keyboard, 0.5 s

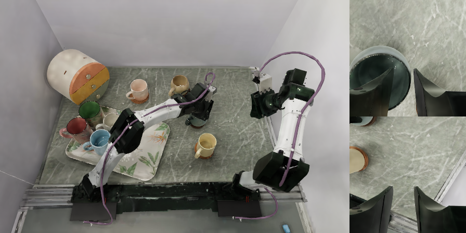R 363 711 460, -27 82 50, 89 1 46, 32. L 181 860 531, 60 70 39, 72 -25 -65, 30. Camera 958, 3 86 51, 100 -4 0

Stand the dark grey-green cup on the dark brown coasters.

R> x1 L> a50 r68 s25 i4 q1 l2 z6
